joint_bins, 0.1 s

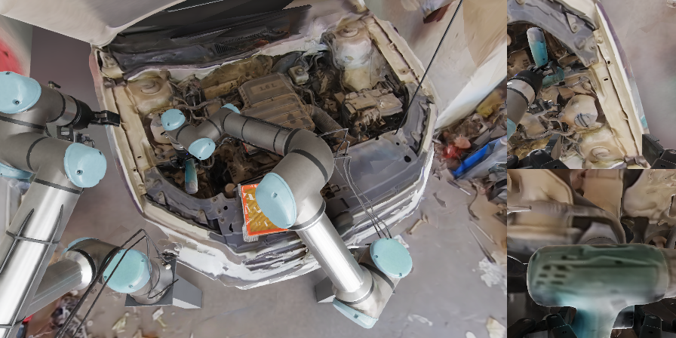R joints 136 -44 66 -114 -92 -156, 448 262 126, 4 1 -100, 38 -93 1, 65. L joints 71 -127 112 -104 -81 -16, 376 444 490, 49 1 -87, -1 100 1, 88. Camera -165 10 1099, 51 -1 -86, -4 -100 -2

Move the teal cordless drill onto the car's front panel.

128 126 125 133 128 128 69 128 128 128 128 128 128 255
